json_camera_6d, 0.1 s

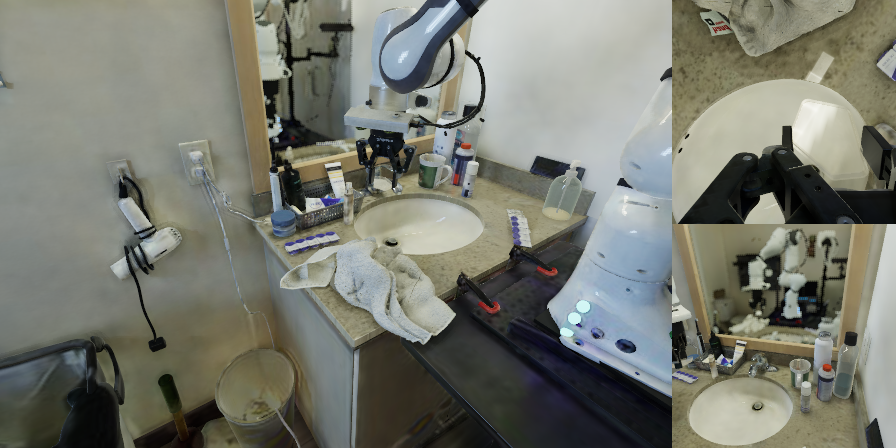R 113 -103 785, 0 87 50, -88 -23 41, 54. Camera 498, 0 -86 -51
{"arm": {"position": [0.113, -0.103, 0.785], "rotation": [-0.470, 0.439, -0.766, -0.882, -0.231, 0.410], "gripper": 0.054}}

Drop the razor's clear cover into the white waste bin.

{"arm": {"position": [0.067, -0.100, 0.786], "rotation": [-0.491, 0.443, -0.750, -0.871, -0.244, 0.426], "gripper": 0.014}}
